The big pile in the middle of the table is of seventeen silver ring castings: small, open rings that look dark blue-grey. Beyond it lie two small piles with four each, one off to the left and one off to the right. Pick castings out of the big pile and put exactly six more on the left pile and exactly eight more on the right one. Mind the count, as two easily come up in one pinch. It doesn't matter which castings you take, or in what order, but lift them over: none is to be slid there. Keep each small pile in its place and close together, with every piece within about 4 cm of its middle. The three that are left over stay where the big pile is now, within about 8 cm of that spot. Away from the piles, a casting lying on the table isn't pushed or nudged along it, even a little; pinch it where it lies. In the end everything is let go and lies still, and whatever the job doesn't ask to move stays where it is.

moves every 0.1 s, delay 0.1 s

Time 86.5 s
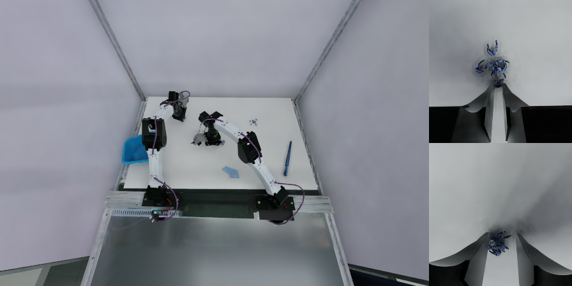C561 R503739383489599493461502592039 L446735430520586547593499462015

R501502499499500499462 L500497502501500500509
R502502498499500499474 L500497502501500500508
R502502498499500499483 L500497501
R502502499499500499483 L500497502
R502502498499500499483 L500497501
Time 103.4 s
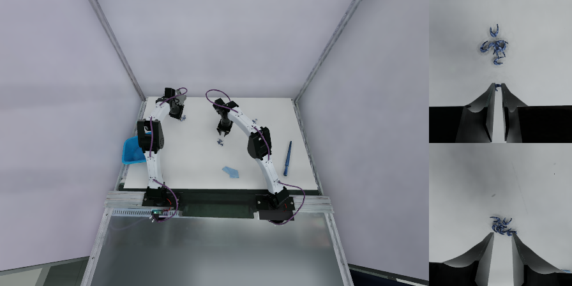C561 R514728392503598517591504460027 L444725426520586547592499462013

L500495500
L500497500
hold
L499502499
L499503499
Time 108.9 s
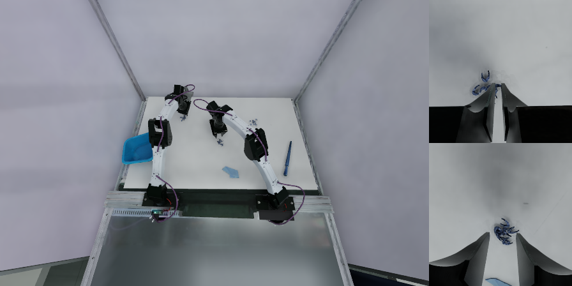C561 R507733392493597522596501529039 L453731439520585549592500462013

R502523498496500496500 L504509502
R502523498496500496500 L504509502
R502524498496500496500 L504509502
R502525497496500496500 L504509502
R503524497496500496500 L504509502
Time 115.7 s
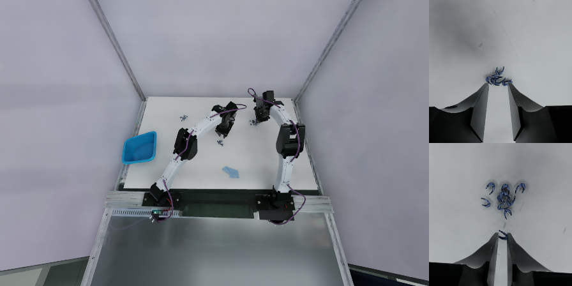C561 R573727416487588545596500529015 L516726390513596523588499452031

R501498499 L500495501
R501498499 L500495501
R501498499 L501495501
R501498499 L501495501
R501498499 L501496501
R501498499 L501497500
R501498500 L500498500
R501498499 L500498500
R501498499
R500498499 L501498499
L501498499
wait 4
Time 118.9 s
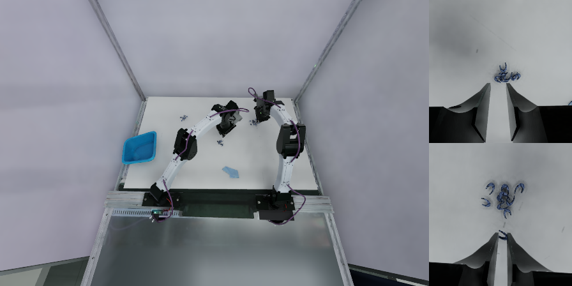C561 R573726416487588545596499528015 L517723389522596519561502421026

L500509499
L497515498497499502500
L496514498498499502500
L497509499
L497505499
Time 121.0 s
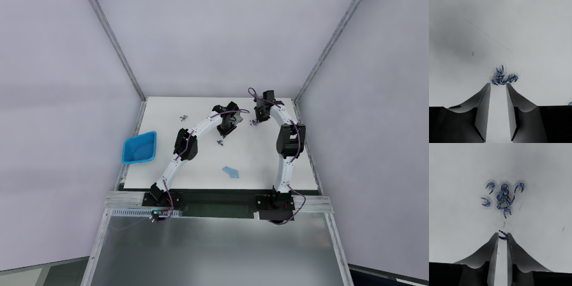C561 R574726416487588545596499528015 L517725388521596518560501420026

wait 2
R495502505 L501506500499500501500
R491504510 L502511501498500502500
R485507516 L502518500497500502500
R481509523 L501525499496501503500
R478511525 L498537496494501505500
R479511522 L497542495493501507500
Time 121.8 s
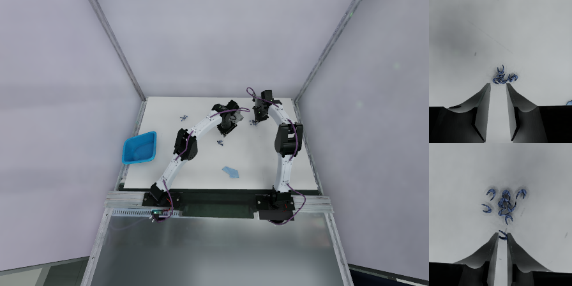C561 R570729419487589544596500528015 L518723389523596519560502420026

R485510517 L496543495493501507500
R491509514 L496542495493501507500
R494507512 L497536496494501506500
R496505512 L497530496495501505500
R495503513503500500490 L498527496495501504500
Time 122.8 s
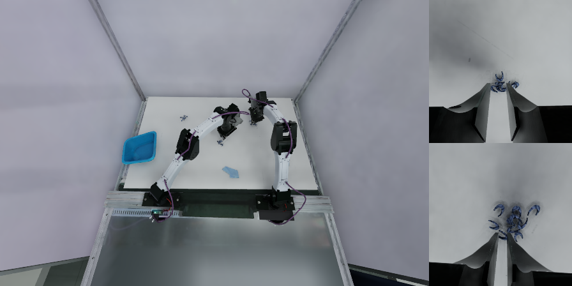C561 R568735420488590541596500527015 L517730388519597515560501420026

R494498513504499501490 L498527496495501504500
R495498512504499500490 L498527496496501504500
R496498509503499500490 L497524496496501504500
R498497506 L498514497498500503500
R500498503 L499505499
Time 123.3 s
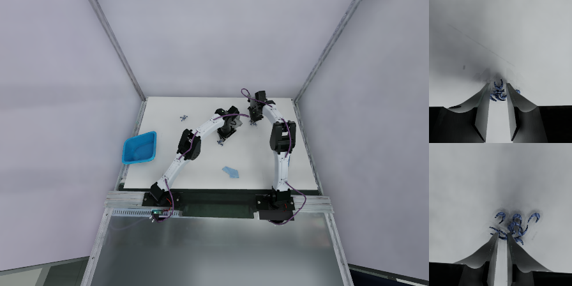C561 R566735423487589544596500528015 L516736388516598512560500420026

R501499501
hold
R501501499
R501501499
R501501499
R501501499
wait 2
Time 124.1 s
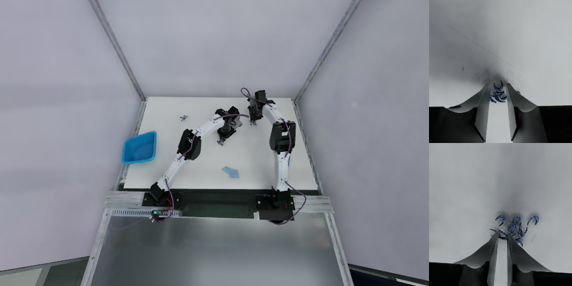C561 R566734424487588545596500528015 L516736388516598512560500420026

hold
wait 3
L500501499499500500474
L500501499499500500474
L500501500500500500483
L499501501500500500489
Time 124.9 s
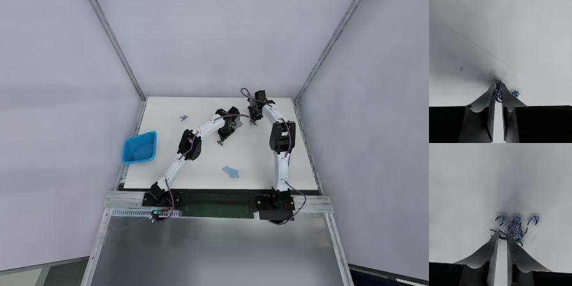C561 R566734424487589545596500528015 L517736387516598512560500420012

L499501500500500500489
L499501500500500500489
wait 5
R500500500501500500514
R500500500501500500509
R500500500501500500508
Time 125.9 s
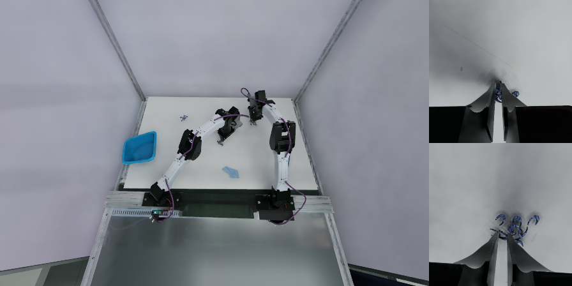C561 R566734424487589544596500528024 L517736387516598512560500420012

hold
hold
hold
L500496501501500499490
L500491502
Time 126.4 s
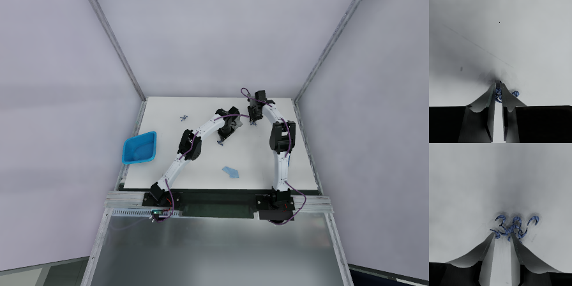C561 R566735424487588545596500528023 L517736387516598512560500420012

L502481503503500497490
R500497499 L503471505505500495490
R500491501 L504460506507500494490
R500485502503500501500 L505449507508500492490
R500475503505500501500 L491442514510496491490
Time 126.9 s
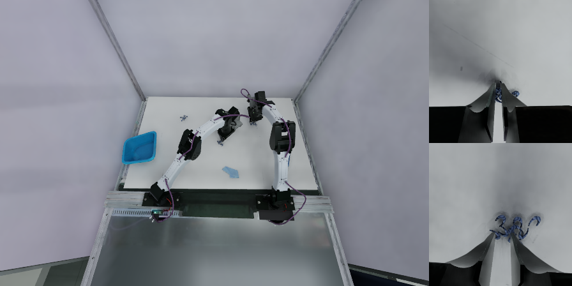C561 R566736424487589544596500528023 L517736387516598512560500420012

R500465505507500501500 L477436520511492490490
R499455505509500501500 L456438529513486489490
R499448506511500501500 L441442543515482487490
R484458495509500501504 L432454550516479487490
R470473484506500501500 L432462552517478487490
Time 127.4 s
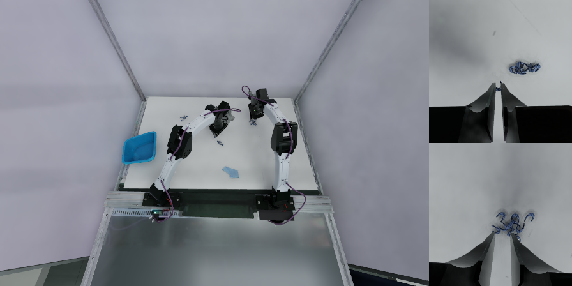C561 R566726425487585551596498528024 L499725394518596520571502430012

R449487470502499500500 L436470550517478487490
R431494463501497500500 L439473547517479487490
R423493460498491498500 L440472548517480487490
R425490460496485496500 L439471549518481488490
R430488461494479493500 L439472550517486489490
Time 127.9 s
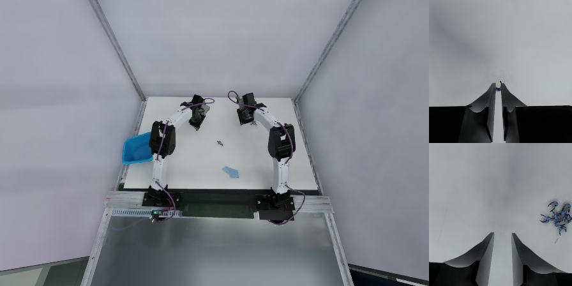C561 R541726411483587547592497540027 L469727409515593535588503453012

R435490457490475491500 L439475548515490490490
R435494457488471489500 L446478543513495491490
R434507454486469487500 L452483539511500493490
R443524452482469485500 L470485532509503495490
R454532450481470483500 L485486528508505496490
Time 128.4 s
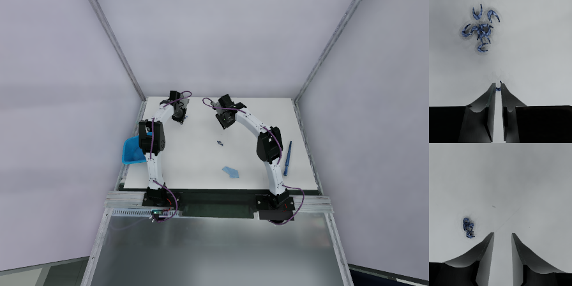C561 R511721398476591534572493569027 L444727421515589543594501467012

R473526461484478486500 L498485521507506496490
R487516470487484490500 L505481517507506496490
R500507480490491493500 L507479515507505496490
R504502488493495496500 L507479514507504497490
R505503491495498497500 L506480513507503497490
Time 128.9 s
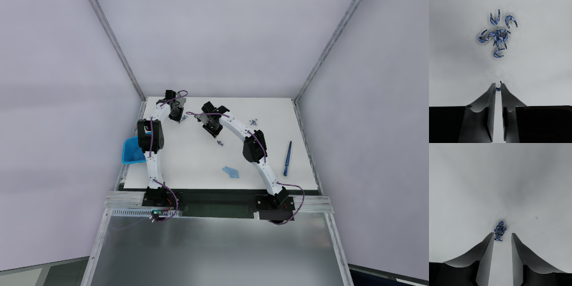C561 R502726390481596520557495582027 L443728423516589543593500464012

R504506492495498497500 L506480513507503497490
R503506493495499498500 L506481512506502497490
R504506493495499498500 L504484510505501498490
R503505495496499498500 L502489506504501499490
R501504497 L501495502
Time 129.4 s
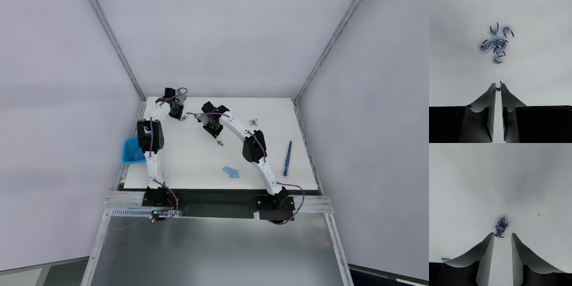C561 R503727388482597516556496583027 L444724426520586547593500462012

L500498500
L500498499
L499498498
L499499498
R499498501 L499499498
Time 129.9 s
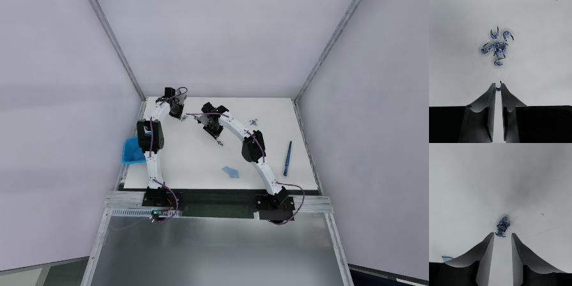C561 R503728387483598514555497583027 L444724426520585548592500462012

L500499498
L499499497
L499499497
L499499497
L500497499
L500496500
L500498501
hold
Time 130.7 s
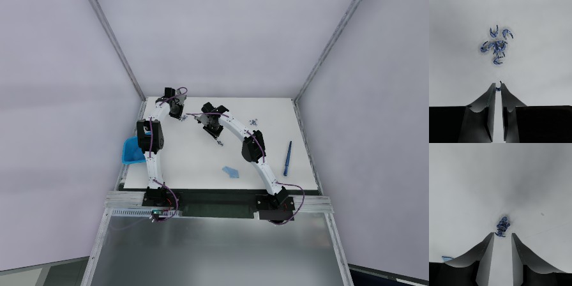C561 R503728387483598514555497583027 L444723426520585548592500462012

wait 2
R500504502 L499503506
R501510503499501499500 L498505512
R502516502 L497509519
R503522501497501497500 L497514525
R504526500496501497500 L496528522496499500490
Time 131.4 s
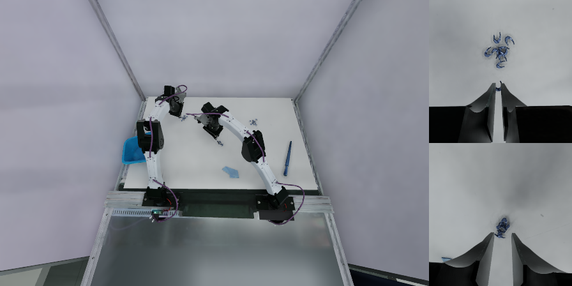C561 R503728388483597515555497583027 L445720431521582553592502462012

R505529498495501496500 L495538515493499500490
R505526498495501496500 L495540508492499500490
R505521498496501497500 L494535505494499500490
R504517499497501497500 L495528502495499500490
R504514499498501498500 L496524502497500500490
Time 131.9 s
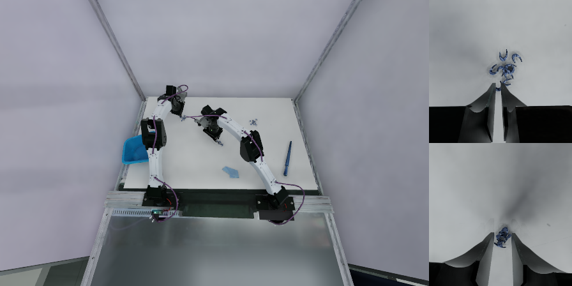C561 R504735387486598511555499583027 L444727435520584550592501462012

R504513499498501498500 L496522502
R504512500 L496524502
R504512499498501498500 L496524501497499500490
R504513499497501498500 L496524500496499500490
R505513499497501498500 L496525499496499500490
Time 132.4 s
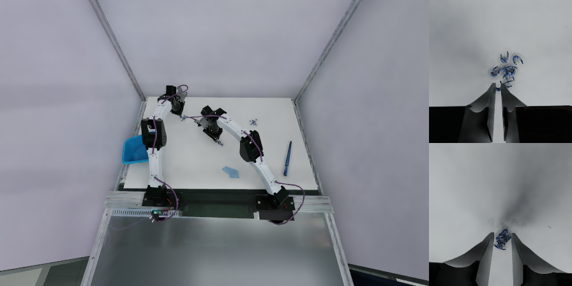C561 R503736387486598511555499583027 L444727436520583551592501461012

R504512499497501498500 L496525499495499500490
R504509499 L496525499495499500490
R504507500 L496523498495499500490
R504505499 L497514499
R504504499 L499501501
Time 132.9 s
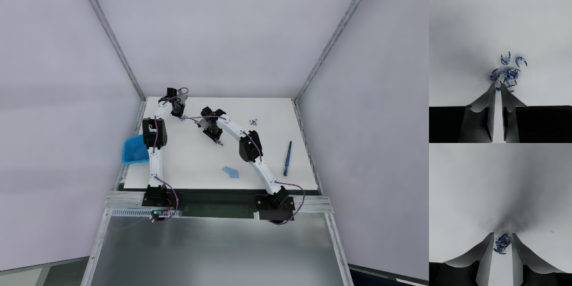C561 R504739387487599509555499583027 L443735435520586547592499462012

R503502499 L500494502
R502502498 L500494502
R502502498 L500494502
R502502498 L500494502
R502502498 L500496501
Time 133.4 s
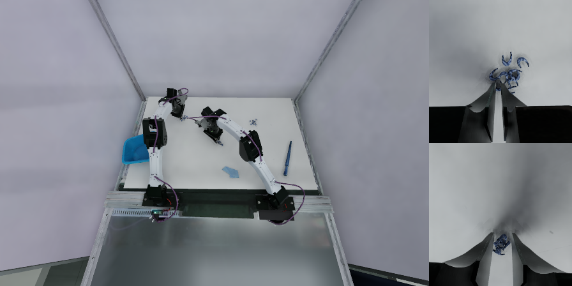C561 R504739387487599509556500583027 L443734436520586548593500462012

R501502498 L500498500
R501501498
R502502498
R502502498
R501502498
R501501498
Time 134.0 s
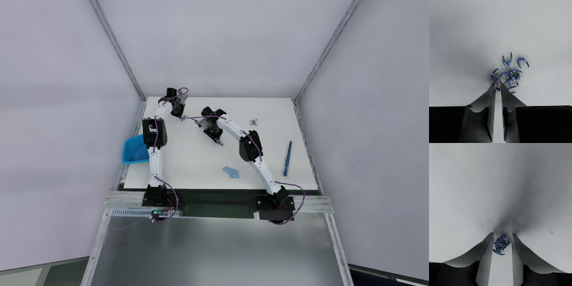C561 R504739387487599509556500583027 L443734435520586547593500462012

R502501499
R501501499
hold
R500501500500500500474
R500501500500500500474
R500501500500500500483
R499501499500500500491
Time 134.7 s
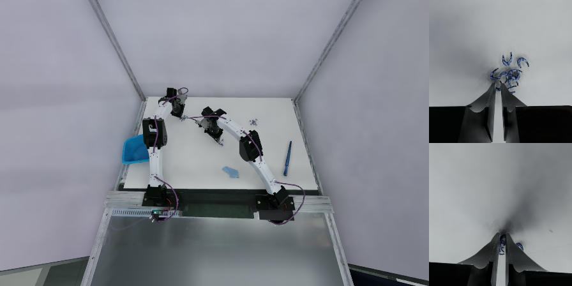C561 R505739387488599508556500583010 L443733435520586547593500462012

R499501499500500500491
R499501499500500500491
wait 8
L500499500500500500514
L500499500501500500509
L500499500501500500508
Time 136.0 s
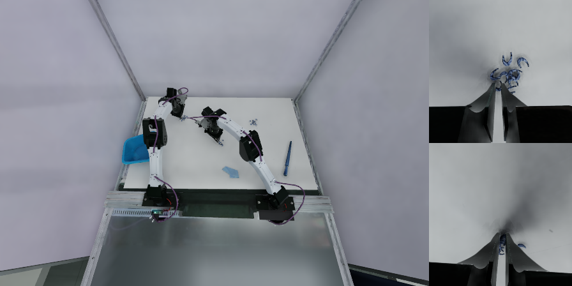C561 R505739387488599509556500583010 L443733436520586548593500462021

hold
hold
hold
hold
R499496500501499501491
R499491501502499501491
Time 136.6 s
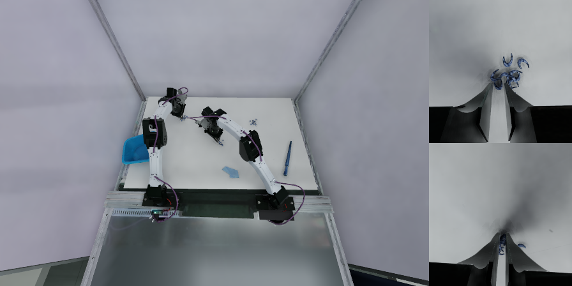C561 R505739387488599509556500583010 L443734436520585548593500462020

R498481503504499503491 L500494499
R497471505505500504491 L500487501502500500500
R496460506507500506491 L500476503504500500500
R495449507509500507491 L501466504506500499500
R508442512511505508491 L500457505508500499500
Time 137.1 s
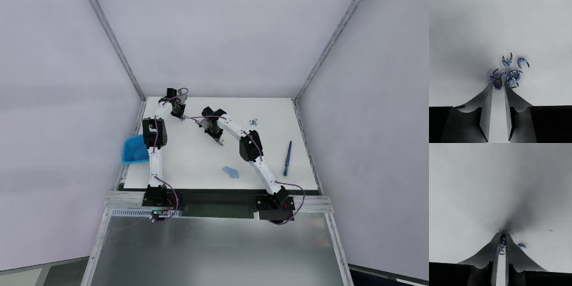C561 R505738387488599509556500583010 L443732436520585549593500462020

R520435518512510509491 L500452505509500499500
R540438526514516511491 L515462494507500500506
R554444540516521512491 L530476482504500500506
R565456546517524512491 L551489467
R564462550519525513491 L568495461
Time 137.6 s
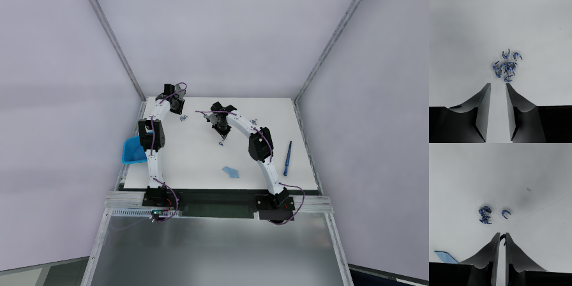C561 R522728390486598515571499571010 L447721432520582554593503463026

R560468549519525512491 L577496459498499500500
R557470547520524512491 L576494461496496500500
R556469549521523512491 L570494462493492501500
R559470549520522511491 L564499457488489502500
R561472550519517509491 L562503451483488504500
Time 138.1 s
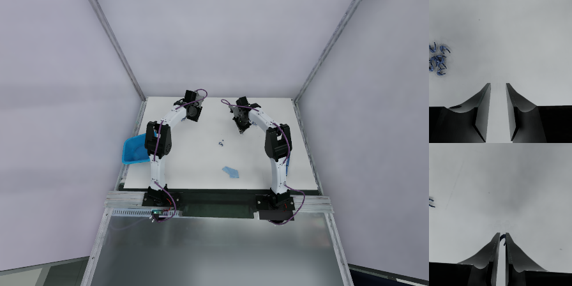C561 R549730400487595528590499543010 L477721415521585549592500460026

R561474550518513508491 L563502451482488504500
R555478545516506506491 L564510452481488505500
R549482540514501504491 L561526447477487507500
R533484533512497502491 L551537446475488509500
R519486529511495501491 L543537449476488509500
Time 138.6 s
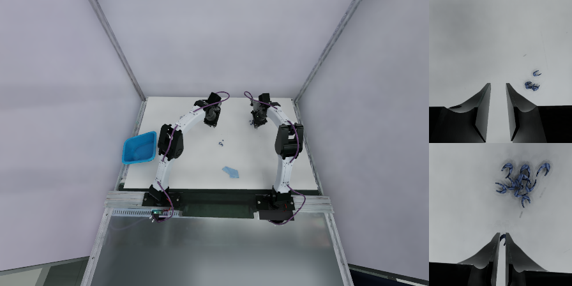C561 R572730409487592536596502528010 L506718400519591536595494468026

R507483526511494500491 L526529460482490509500
R501478526511495500491 L513521471487492508500
R499474526512495500491 L502514480491494507500
R500474525512496500491 L497512488494496506500
R500476523511497500491 L496512492496497506500
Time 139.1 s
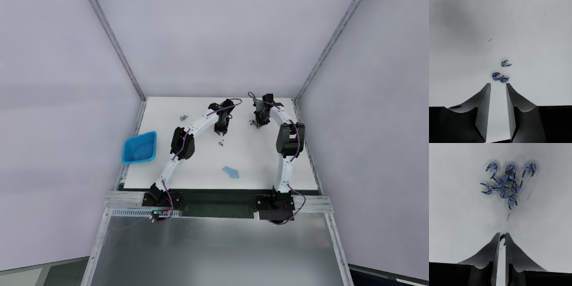C561 R574732410486592536595503530010 L514722391513596525597493476026

R500477522511497499491 L497514493496498506500
R500478521510498499491 L497514494497499505500
R500484515508498500491 L498513494497499505500
R500490508504499500491 L498513495497500505500
R500495502 L499510495498500504500
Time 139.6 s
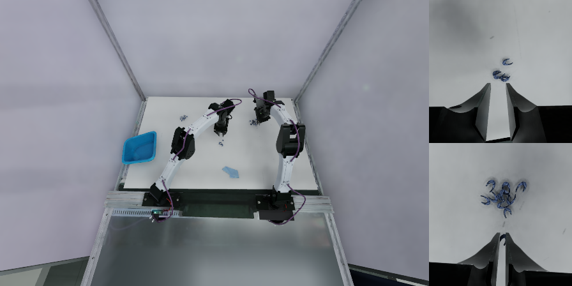C561 R574727416485589544595500533010 L513724390510597523597495478026

R501497500 L500505497
R501497499
R501498498 L500496501
R501498498 L499496501
R501498498 L499496501
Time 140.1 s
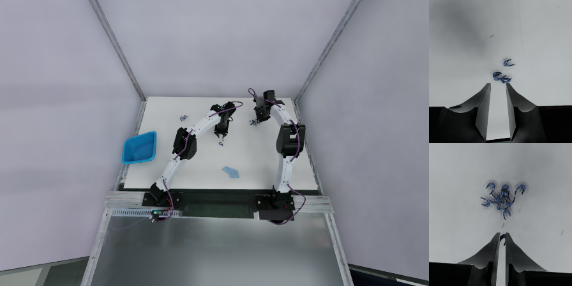C561 R574727416485589544595500533010 L513726389507597522597498477026

R501498498 L500497501
R501498498 L500497501
R501498498 L500497501
R500498498 L500497501
R500498498 L500497501
R500499498 L500497501
R499498499 L500497501
R499498499 L500497501
R500498499 L500497501
R500498500 L500497501
R499498500 L500497500
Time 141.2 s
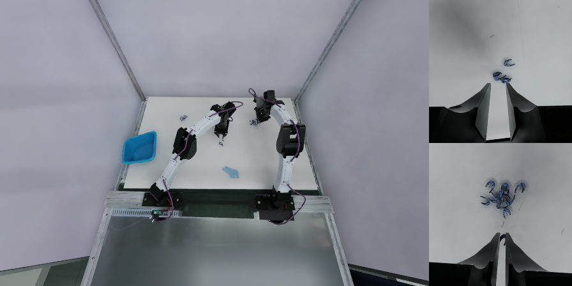C561 R574727416485589543595500533010 L513726389508597522597498477026

R499498500 L500497500
R500500509 L505499501501501499506
R501502517 L509500504501501498506
R501508527 L515503505502502498505
R502522531 L519506507502502497500
R503543524494500500491 L519513505
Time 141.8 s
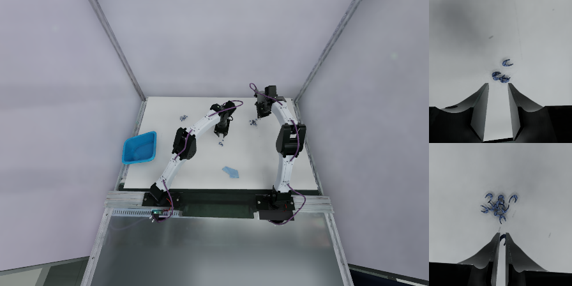C561 R574719425485584551595497533010 L515723391511596526597495477031

R504554516490500499491 L516525500498503501500
R504551508491500499491 L510535496495502504500
R503542506493500499491 L505538493494502505500
R502535502495500499491 L502535494494501505500
R502532501496500499491 L501533494494501505500
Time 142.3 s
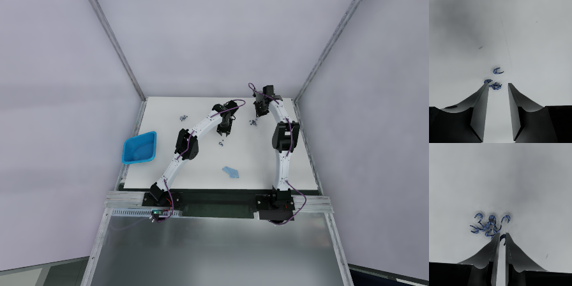C561 R575728429485587547595499532010 L518726392512596526597495476031

R502532501496500499491 L501533493494501505500
R502533501496500499491 L500535493494501505500
R502533501496500499491 L500532492494501505500
R502532501496500499491 L500529493495501504500
R502532501496500499491 L500529493495501504500
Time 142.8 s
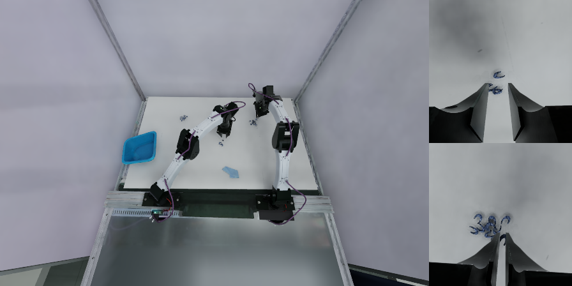C561 R575729429485587547595499532010 L518729392510596525597496476031

R502531501497500499491 L500530492495501504500
R502528500497500499491 L500531492494501505500
R502520499 L499531492494501505500
R502510498 L500528493495501504500
R502504498 L500525493495501504500
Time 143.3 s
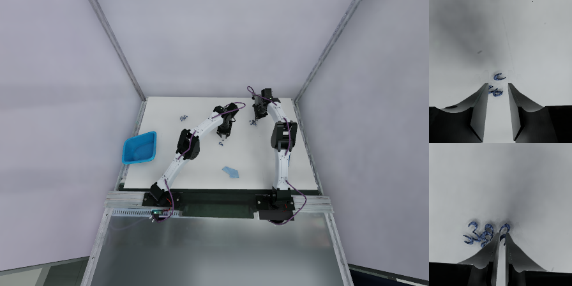C561 R575736430485588545595500532010 L518731391509597523597497476031

R501501498 L501522493496501503500
R501501498 L501522493496501503500
R501500498 L500521494496501503500
L500517495497501502500
L500510497
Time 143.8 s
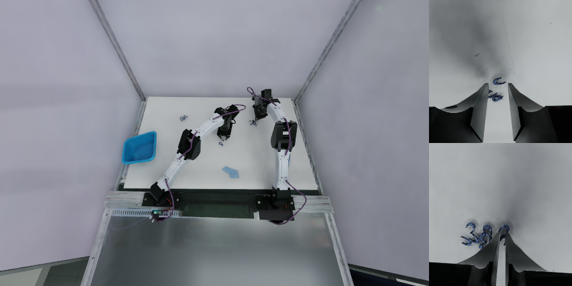C561 R575737429485588544595499532010 L518736390507598520597499475031

R500498499
R500497500
R500497500
R499497500
R499497500
R500497500
R499497500
R500497500
R500497500
R499497500
R500497500
R500497500
R500498500
R500498500
R500498500
R499498500
R500498500
R500497500
R500497501500500501514 L500501499500500500468
R499498501500500501509 L500501500500500500468
R500498501500500501508 L501501500499500500478
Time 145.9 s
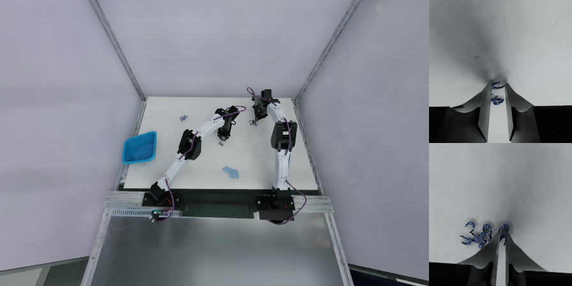C561 R575737429486589544595499532020 L518736390506598521597499475018

R499498501 L501501499499500500483
R498498501 L501501499499500500483
R498498501 L501501499499500500483
R498493503502499501500 L501496500500500499490
R499489504503499501500 L502491501501500498490
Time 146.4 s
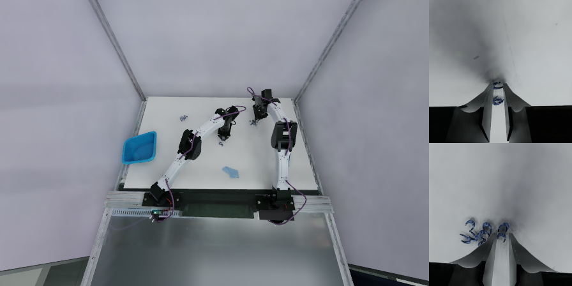C561 R575737429485589543595500532019 L518736390506598521597499475018

R499479505505500500500 L503481502503500497490
R500470506507500500500 L504471504504500495490
R500460507509500500500 L505460505506500494490
R500450507511500500500 L506449506508500492490
R486456498510500500510 L491442513510500493490
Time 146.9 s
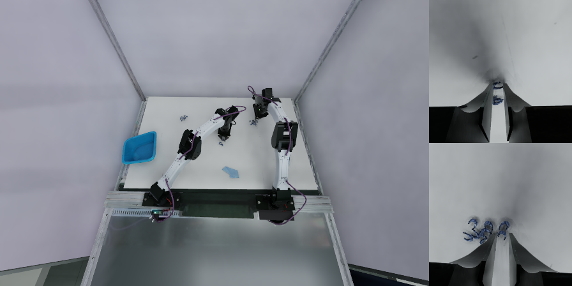C561 R575732430485587547595499532019 L518736390507598520597498475018

R472467487507500500510 L477435519513499493490
R453483472504500500508 L454436529515499494490
R437496463 L436443540517499494490
R427503460498501499500 L425455550519499495490
R428502462496503498500 L422466553520500496490
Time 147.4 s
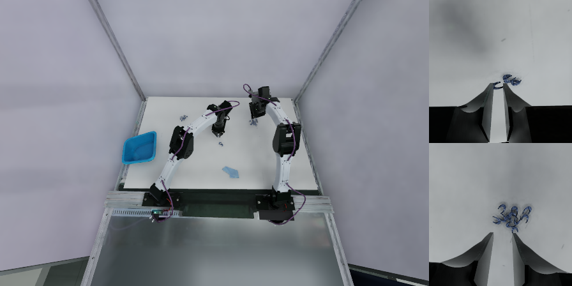C561 R560723419483586548594498535028 L502725395509596526597497477018

R433500465494505498500 L426473551520502497490
R439503459490507497500 L431475548520504497490
R443506453486508496500 L432474548521504497490
R442505453484508495500 L431473548521504497490
R440510455484508494500 L429475548519504497490
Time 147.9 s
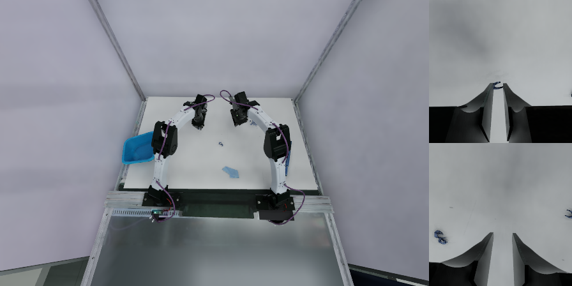C561 R532720405484590540593501536028 L473727409509592537598499478018

R441523453481508493500 L429477548518504498490
R450537451479507491500 L436481543515504498490
R459540452478507490500 L443486537512505499490
R475533463483507491500 L461489527509505500490
R487524473488507493500 L475491522507505500490
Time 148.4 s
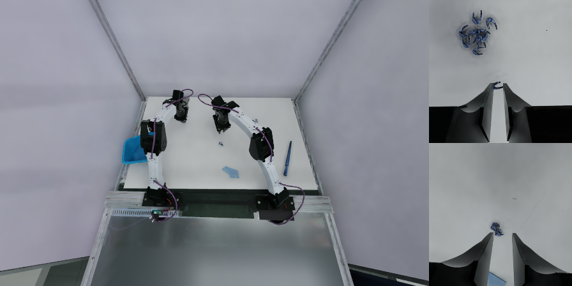C561 R508724392487596524594505533028 L448726421511588546598499479018

R499518482492505494500 L489489518507504500490
R502514489495504495500 L496485516507504499490
R502513494497503495500 L498482514508503499490
R502514496498502496500 L499481514508502500490
R503514497498502496500 L498482513507501500490
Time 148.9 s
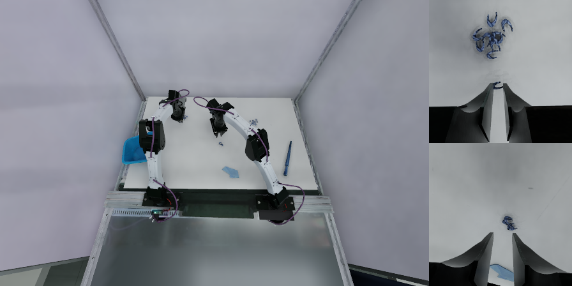C561 R507724388489597520595505530028 L446728422512588545597499476018

R503516497498502495500 L498482513507501500490
R503516497498501496500 L498483512507501500490
R503514497498501496500 L498486510506500500490
R502509497499500497500 L497490505504500500490
R501505497 L497491502
